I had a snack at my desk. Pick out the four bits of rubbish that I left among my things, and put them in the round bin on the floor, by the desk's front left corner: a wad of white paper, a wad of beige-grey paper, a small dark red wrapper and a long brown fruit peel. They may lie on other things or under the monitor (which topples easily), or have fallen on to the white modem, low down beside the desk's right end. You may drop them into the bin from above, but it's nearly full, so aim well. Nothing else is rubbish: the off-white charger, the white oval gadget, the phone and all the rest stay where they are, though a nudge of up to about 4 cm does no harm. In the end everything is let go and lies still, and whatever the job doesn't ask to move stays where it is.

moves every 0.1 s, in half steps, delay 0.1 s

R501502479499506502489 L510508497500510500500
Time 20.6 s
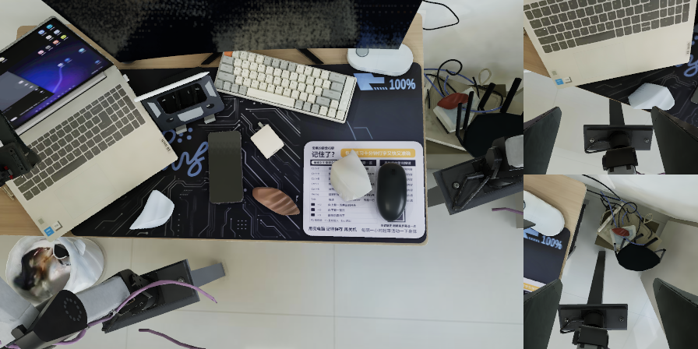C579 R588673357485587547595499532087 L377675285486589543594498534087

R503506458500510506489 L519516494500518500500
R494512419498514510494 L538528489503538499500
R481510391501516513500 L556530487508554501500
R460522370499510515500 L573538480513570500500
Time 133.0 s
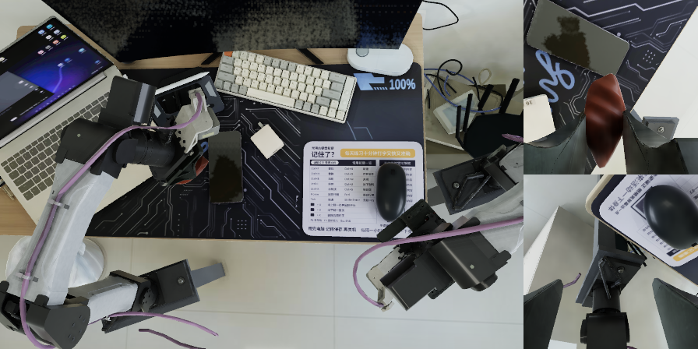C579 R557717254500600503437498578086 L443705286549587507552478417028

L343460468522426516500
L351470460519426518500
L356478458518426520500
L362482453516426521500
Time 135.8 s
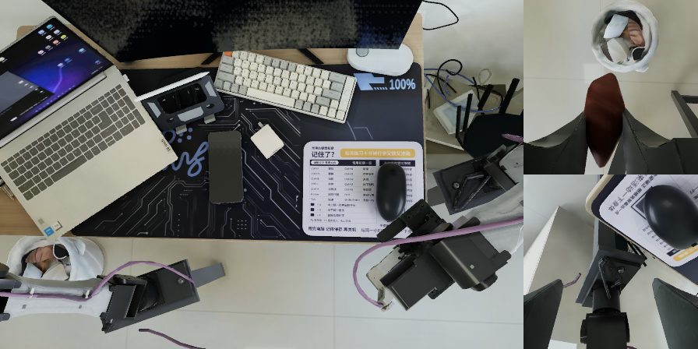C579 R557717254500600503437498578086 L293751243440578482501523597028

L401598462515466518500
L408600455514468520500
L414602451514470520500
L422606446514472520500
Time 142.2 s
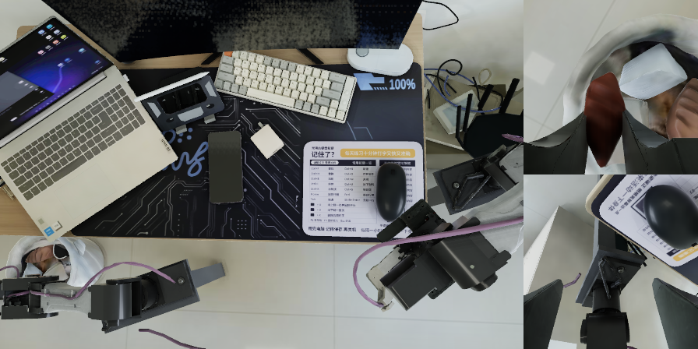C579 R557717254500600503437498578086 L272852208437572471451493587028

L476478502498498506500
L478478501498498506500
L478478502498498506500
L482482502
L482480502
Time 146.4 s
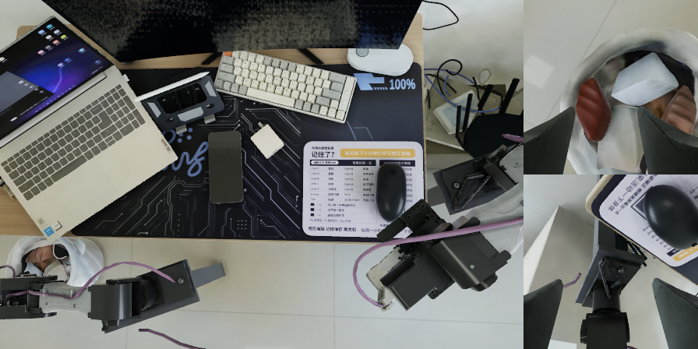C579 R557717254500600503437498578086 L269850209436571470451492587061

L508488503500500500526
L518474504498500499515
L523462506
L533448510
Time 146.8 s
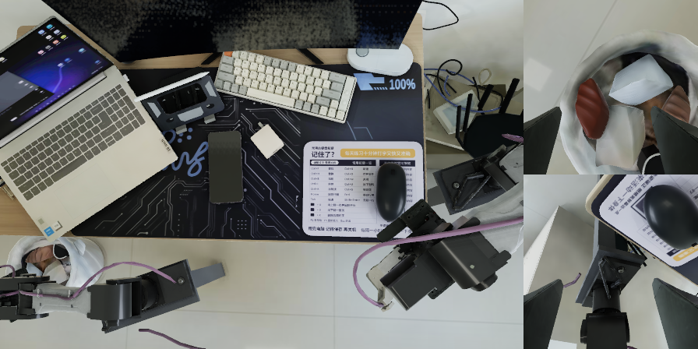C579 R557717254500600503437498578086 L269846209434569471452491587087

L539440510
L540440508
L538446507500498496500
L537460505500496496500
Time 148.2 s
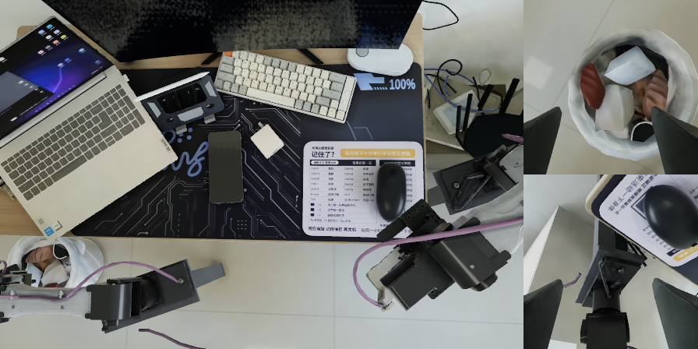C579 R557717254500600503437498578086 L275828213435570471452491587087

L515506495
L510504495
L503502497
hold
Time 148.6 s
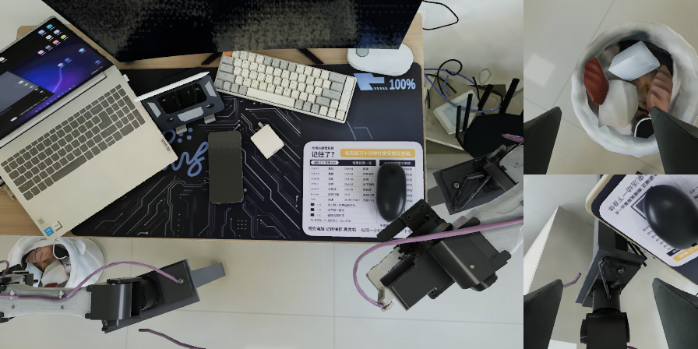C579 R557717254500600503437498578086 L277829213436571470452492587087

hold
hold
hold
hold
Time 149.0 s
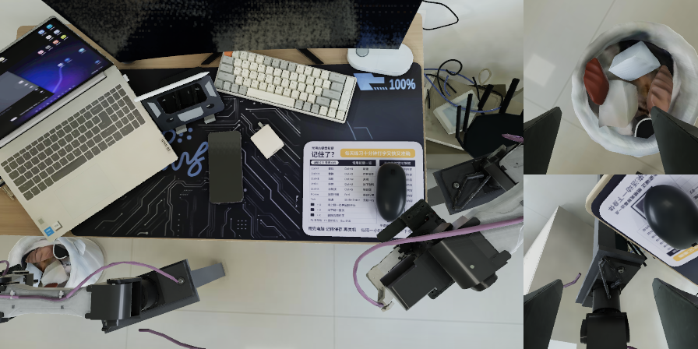C579 R557717254500600503437498578086 L277829213436571470451493587087

hold
hold
hold
hold
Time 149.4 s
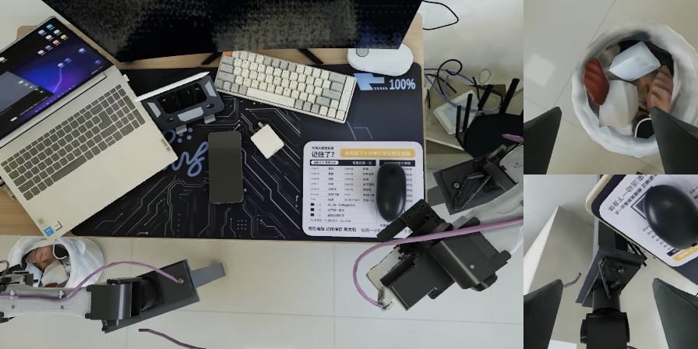C579 R557717254500600503437498578086 L277829213436571470451493587087

hold
hold
hold
hold
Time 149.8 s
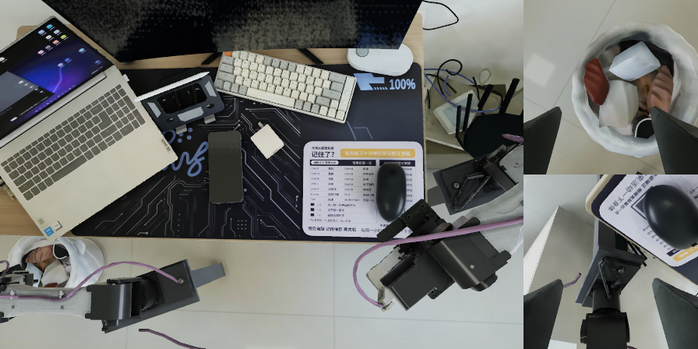C579 R557717254500600503437498578086 L277829213436571470451493587087

done
